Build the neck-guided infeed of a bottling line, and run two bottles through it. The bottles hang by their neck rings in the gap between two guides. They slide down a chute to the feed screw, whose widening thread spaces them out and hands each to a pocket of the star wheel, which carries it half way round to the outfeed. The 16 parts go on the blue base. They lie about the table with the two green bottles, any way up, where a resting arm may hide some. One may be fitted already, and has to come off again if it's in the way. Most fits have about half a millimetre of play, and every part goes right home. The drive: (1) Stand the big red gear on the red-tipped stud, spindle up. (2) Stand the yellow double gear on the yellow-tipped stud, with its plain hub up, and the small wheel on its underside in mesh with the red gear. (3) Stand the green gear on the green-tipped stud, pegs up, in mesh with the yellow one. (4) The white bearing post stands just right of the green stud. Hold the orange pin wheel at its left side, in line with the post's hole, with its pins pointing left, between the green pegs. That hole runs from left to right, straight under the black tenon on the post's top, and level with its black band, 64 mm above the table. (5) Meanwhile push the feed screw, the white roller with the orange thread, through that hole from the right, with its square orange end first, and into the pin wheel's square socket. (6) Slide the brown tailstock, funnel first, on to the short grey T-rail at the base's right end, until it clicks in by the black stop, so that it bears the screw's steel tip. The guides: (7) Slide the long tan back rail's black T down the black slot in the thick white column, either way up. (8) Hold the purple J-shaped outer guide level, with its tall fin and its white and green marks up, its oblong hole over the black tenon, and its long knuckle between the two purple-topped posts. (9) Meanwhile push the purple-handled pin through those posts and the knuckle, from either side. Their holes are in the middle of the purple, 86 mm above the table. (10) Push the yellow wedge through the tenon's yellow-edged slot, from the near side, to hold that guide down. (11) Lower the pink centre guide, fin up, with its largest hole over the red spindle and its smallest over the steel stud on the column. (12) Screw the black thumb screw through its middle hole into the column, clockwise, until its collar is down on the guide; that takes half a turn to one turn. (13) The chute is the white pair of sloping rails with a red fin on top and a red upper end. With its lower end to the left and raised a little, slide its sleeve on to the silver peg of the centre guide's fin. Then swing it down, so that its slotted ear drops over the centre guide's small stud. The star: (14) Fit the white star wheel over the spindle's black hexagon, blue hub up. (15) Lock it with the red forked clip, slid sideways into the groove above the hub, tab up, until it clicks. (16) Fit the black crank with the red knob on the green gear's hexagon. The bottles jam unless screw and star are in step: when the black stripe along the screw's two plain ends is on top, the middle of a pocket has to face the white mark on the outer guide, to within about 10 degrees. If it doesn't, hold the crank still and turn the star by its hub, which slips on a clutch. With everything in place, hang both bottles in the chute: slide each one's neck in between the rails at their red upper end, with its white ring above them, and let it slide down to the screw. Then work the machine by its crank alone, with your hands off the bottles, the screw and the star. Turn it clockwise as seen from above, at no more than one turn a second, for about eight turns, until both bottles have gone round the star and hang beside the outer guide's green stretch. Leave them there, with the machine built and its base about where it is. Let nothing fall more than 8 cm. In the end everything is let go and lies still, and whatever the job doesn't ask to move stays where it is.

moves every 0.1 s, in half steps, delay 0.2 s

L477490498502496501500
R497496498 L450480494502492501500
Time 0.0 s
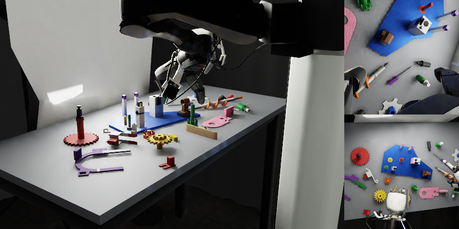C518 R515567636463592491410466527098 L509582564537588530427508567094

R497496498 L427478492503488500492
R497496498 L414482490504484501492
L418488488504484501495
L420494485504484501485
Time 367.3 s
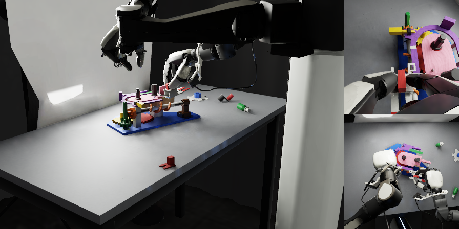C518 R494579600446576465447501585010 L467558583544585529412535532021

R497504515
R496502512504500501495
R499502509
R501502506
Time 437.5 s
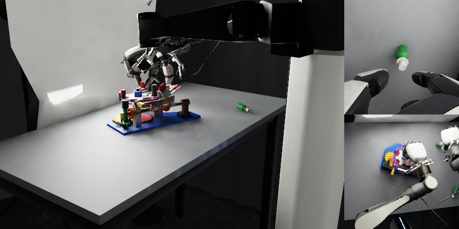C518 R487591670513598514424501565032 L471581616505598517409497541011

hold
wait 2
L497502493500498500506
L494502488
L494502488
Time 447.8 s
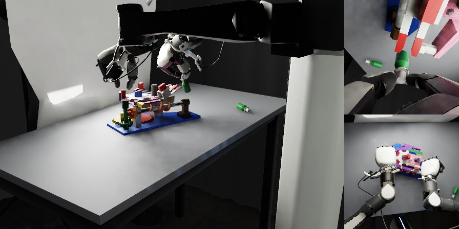C518 R506576623542583536425511565012 L456576588517594530413500550030

R495510494
R495508497
R495506497
R497506498
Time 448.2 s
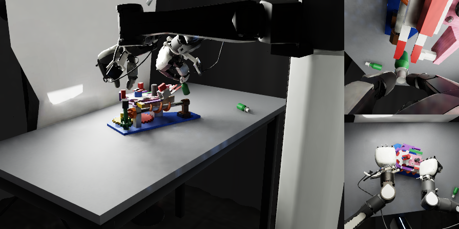C518 R505578622543583536425511565012 L456576588517594530413500550030

R498504499
hold
hold
hold
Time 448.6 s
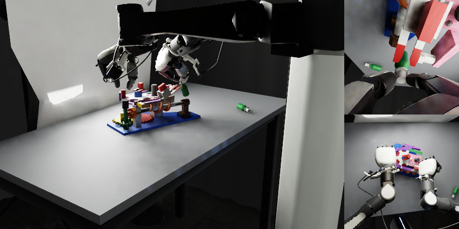C518 R505579622543583536424511565012 L456576588517594530413500550030

R495500497501498498493
R489502495500500497493
R489502492
R489504492
R490508490
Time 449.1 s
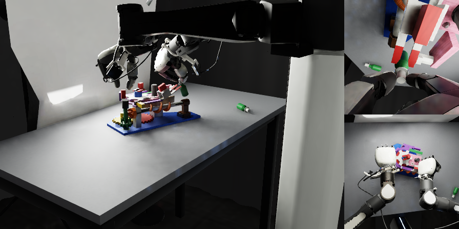C518 R504580622543583536425511565012 L456576588517594530413500550030

R491506491
R493508490
R490506490
R491506491
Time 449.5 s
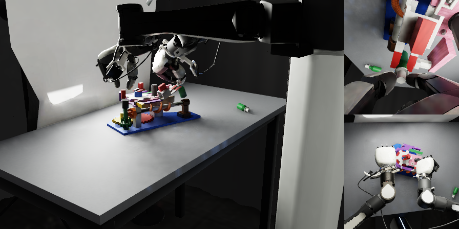C518 R502581621543583536425512565012 L456576588517594530413500550030

R491506491
R490506490
R490504493
R490506490
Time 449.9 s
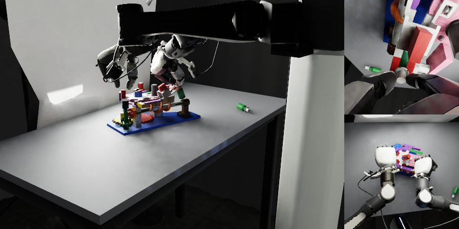C518 R500582619544583536425512565012 L456576588517594530413500550030

R490506490
R491506491
R491506491
R489506492
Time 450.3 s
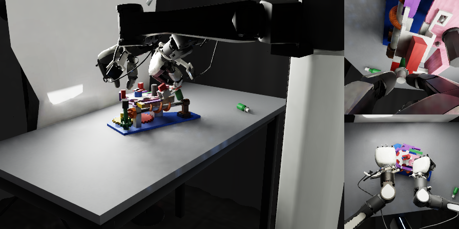C518 R499582618544583536425512565012 L456576588517594530413500550030

R490504493
R495502494
R498502496
hold
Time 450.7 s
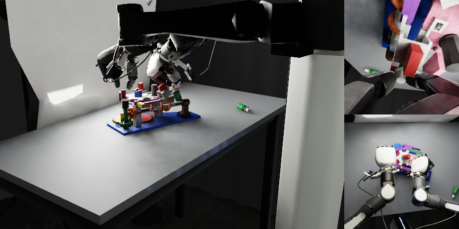C518 R497583617544582536425512565012 L456576588517594530413500550030

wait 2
R500500500501500498523
R500500500501500498523
R500500500500500500513
R500500500500500500510
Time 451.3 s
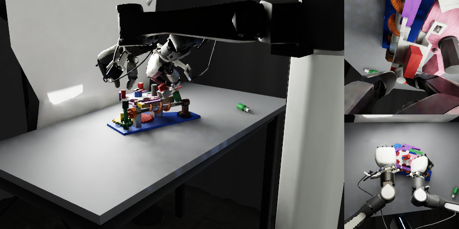C518 R497583617544583536425512565015 L456576588517594530413500550030

R500500500500500500507
R500500500500500500506
R500500500500500500505
R500500500500500500505
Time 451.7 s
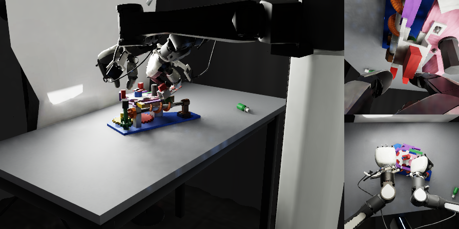C518 R497583617544583536425512565023 L456576588517594530413500550030

R500500500500500500505
R500500500500500500505
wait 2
R496478495
R493456493
R488440489499498502500
R481432489498492503500
R490442490494478505500
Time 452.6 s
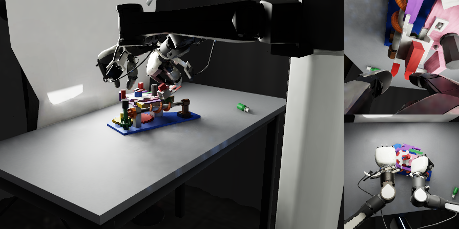C518 R497580616545582536425513565024 L456576588517594530413500550030

R500454490490466507500
R527480504488464504500
R549500520491466499500
R564508531491466496500
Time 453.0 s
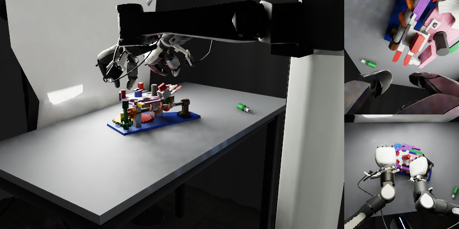C518 R495570612536584540414513549024 L456576588517594530413500550030

R568510531490466497500
R572508534489468502505
R575506536488468504505
R584506537487470505505
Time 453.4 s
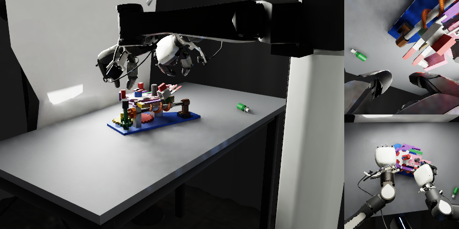C518 R504571614526586543404517522024 L456576588517594530413500550030

R590504542487474508505
R566502539491490506505
R568502539493496510505
R572500534492486514505
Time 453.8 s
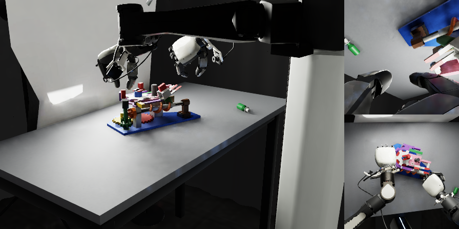C518 R517572616512590541401515496025 L456576588517594530413500550030

R575504526492488511505
R581504538496496512505
R586502538501496513505
R577502533500500510505
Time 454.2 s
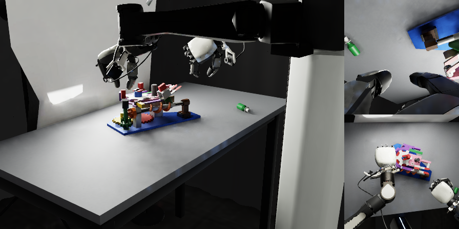C518 R528572620498592539402506482026 L456576588517594530413500550030

R579502534504500505505
R583504534509496504505
R574504528505502503505
R578508531511498495505
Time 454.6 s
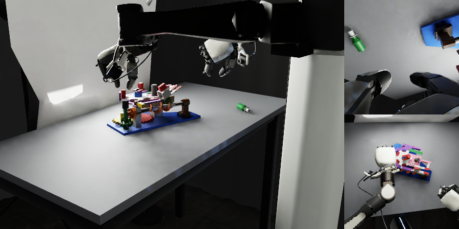C518 R539573622490591541403500475026 L456576588517594530413500550030

R580508529514488490505
R568508526514490490500
R567512530516492487500
R571518528514490483500
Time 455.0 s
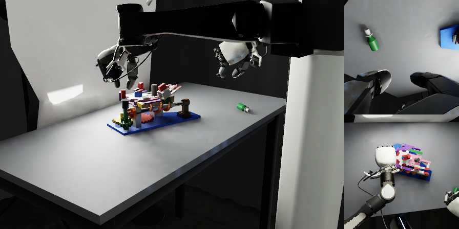C518 R552575625489589545405503470027 L456576588517594530413500550030

R553516518510492485500
R551526514508492486500
R552536510506488485500
R545534505502492484500
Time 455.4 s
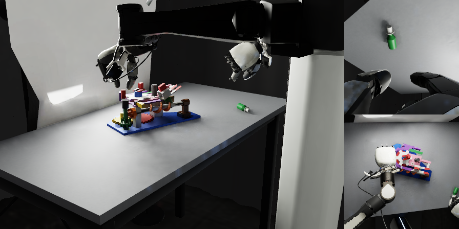C518 R562578629490585552408513462027 L456576588517594530413500550030

R537548504497494490500
R528558505494494501500
R534566500491496496500
R535570493488500499500
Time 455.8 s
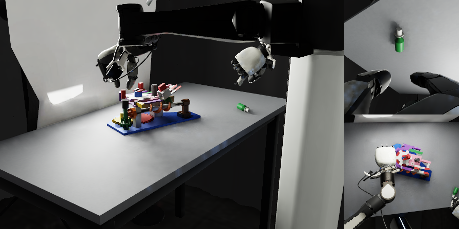C518 R568583631492584554411518458027 L456576588517594530413500550030

R523562495490502507500
R520550492489504505500
R516548492490504503500
R508540496494504508500
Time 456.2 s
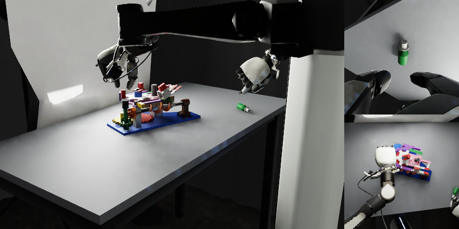C518 R573594632490585551411515457028 L456576588517594530413500550030

R507532497495504507500
R506528495494504505500
R501524498495504507500
R502520501497504505500
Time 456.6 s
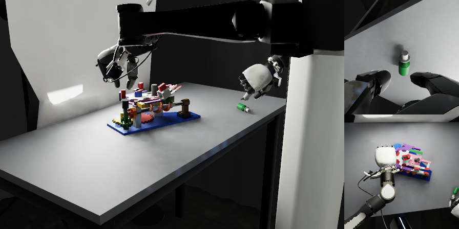C518 R575600632487586549410510458028 L456576588517594530413500550030

R500518500
R497516500498502503500
R496516502
R499516502500500500500
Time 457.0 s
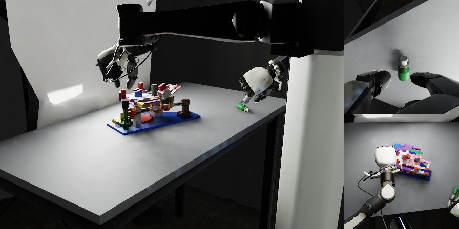C518 R575603633486587548409508459028 L456576588517594530413500550030

R500512500
R499508502
R497504500
hold
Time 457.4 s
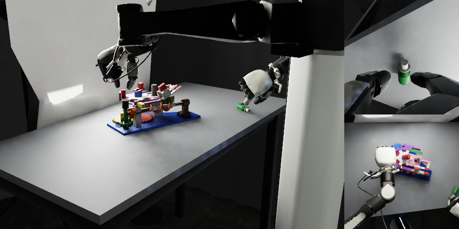C518 R575605633486587548409508459028 L456576588517594530413500550030

hold
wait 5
R499512504
R498522506
R498522503
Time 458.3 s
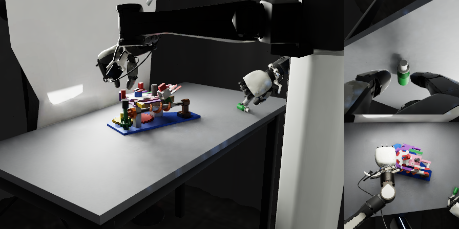C518 R575606633486587548409507459028 L456576588517594530413500550030

R497520500
R498518499
R499514502
R500514500
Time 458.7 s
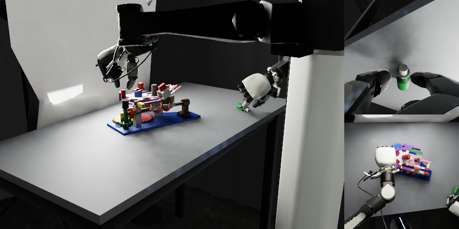C518 R574609634486586548409508459028 L456576588517594530413500550030

R499514502
R500514500
R500512500
R500510500
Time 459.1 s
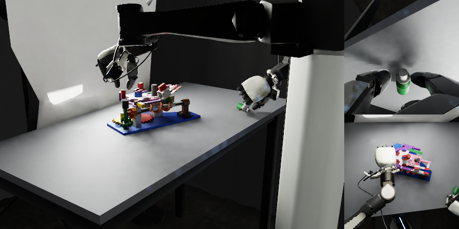C518 R574611635486586548409508459028 L456576588517594530413500550030

R500508500
R500504500500500500470
R500502500500500500470
R498500499500500500483
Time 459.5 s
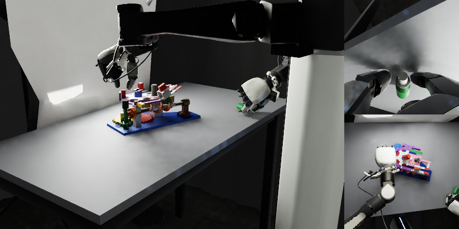C518 R574613635486587548409508459020 L456576588517594530413500550030

R500500500500500500492
R500500500500500500492
R500500500500500500492
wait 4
R501476498
R502454497
R493430500491508506492
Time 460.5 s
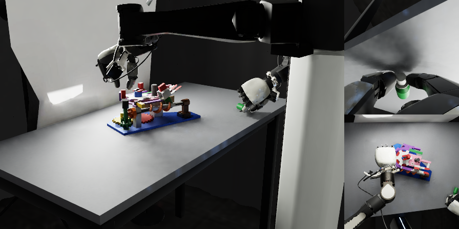C518 R574613635486586548409508459012 L456576588517594530413500550030

R487418505486518510492
R464428509484522513492
R447444506481524513492
R437456502481524516492
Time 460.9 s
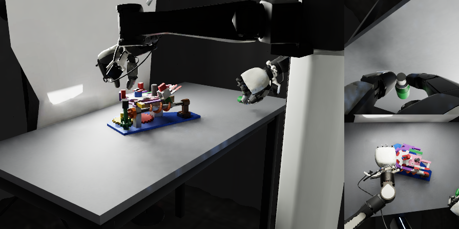C518 R572603633487591540405501468012 L456576588517594530413500550030

R437460499480524518492
R442466496477524515492
R445468495477524515492
R446470496477526515492
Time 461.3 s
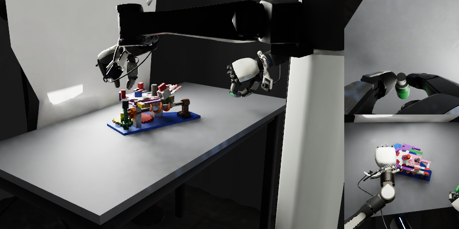C518 R562596633485595527402488486012 L456576588517594530413500550030

R447472495477526515492
R450474491474526516492
R450476487472524515492
R450476487472524515492
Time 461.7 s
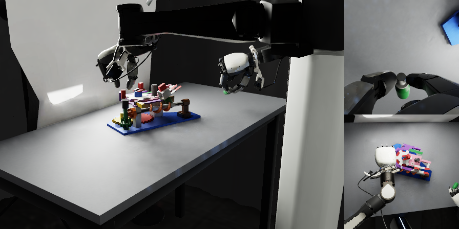C518 R552591632479597514403478508012 L456576588517594530413500550030

R450476487474526516492
R452476488474526516492
R451478483472524515492
R451478483472524515492
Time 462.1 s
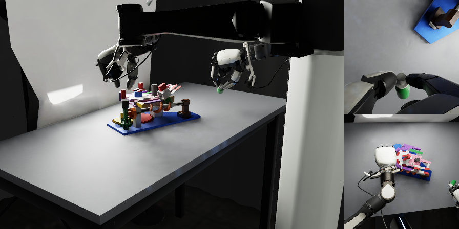C518 R544587632471596502409472531012 L456576588517594530413500550030

R451478483472524515492
R451476483472524515492
R449476481471522516492
R445474481471522516492
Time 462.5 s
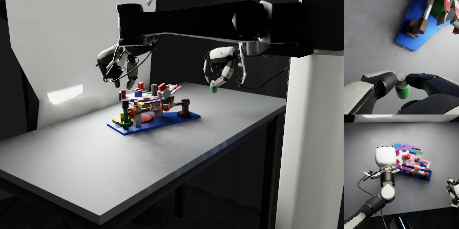C518 R535583630462592491420472553012 L456576588517594530413500550030

R447474482471524516492
R444472482473524518492
R442474486473524518492
R437472482471524516492
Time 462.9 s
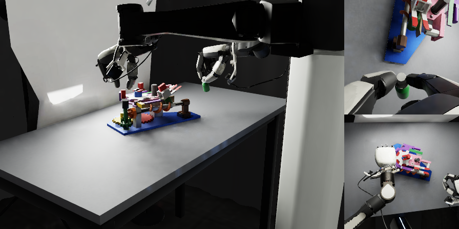C518 R525578629450584482436477573012 L456576588517594530413500550030

R435472478471524516492
R433472477473522518492
R437478475477518515492
R455488478486510510492
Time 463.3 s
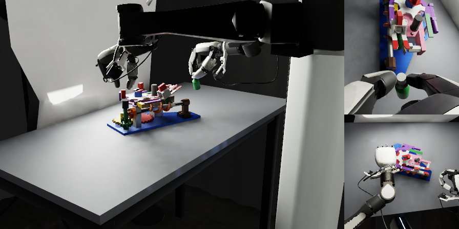C518 R516574628439576478451485586012 L456576588517594530413500550030

R467506477490508507492
R475518480488508506492
R482520485490506503492
R488522486494504501492
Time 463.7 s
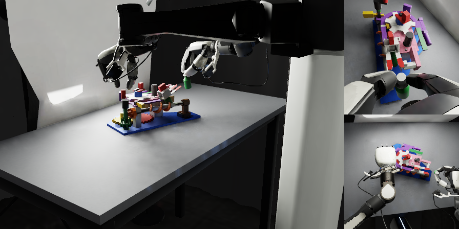C518 R509572625432570477460491591012 L456576588517594530413500550030

R491520489
R493518490497502500492
R493514490
R493514493
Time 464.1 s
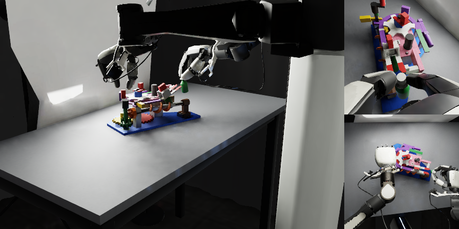C518 R506576624430568477463494593012 L456576588517594530413500550030

R495512494
R496512495
R495508497
R497508498
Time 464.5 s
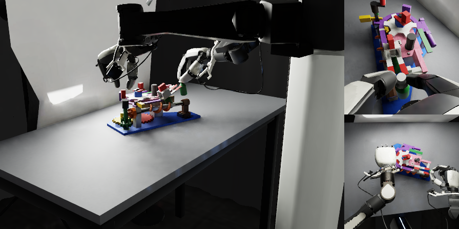C518 R505578622430567476463495593012 L456576588517594530413500550030

R498504499
hold
hold
hold
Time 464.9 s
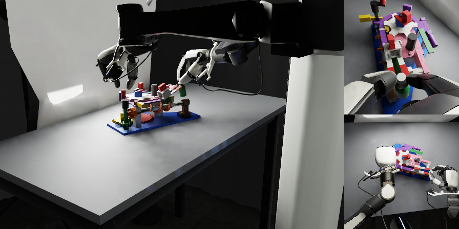C518 R504579622430567476463495593012 L456576588517594530413500550030

hold
R497504498
R493508493497500500492
R494508491
R491506491
R489504492
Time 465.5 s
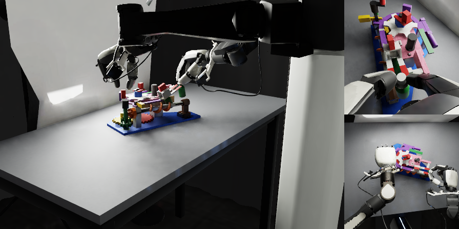C518 R504579622430567476464495593012 L456576588517594530413500550030

R490502493
R490504490
R489504492
R490502493
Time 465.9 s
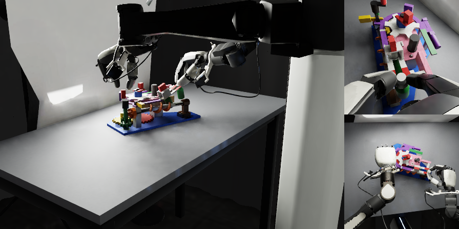C518 R503581620430567475463496593012 L456576588517594530413500550030

R490502490
R488504489
R491502491
R490504490
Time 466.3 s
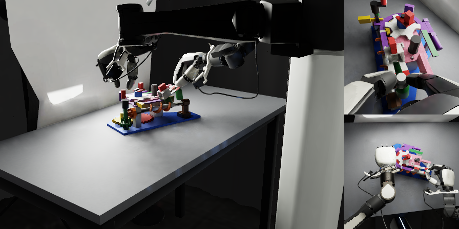C518 R501581619430567476464496593012 L456576588517594530413500550030

R487504491
R490504493
R495500494
R498498496
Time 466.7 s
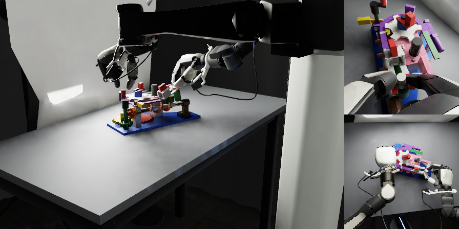C518 R499582618430567476464496593012 L456576588517594530413500550030

hold
hold
R498498499499500502523
R498498499500500500523
R500500500500500500513
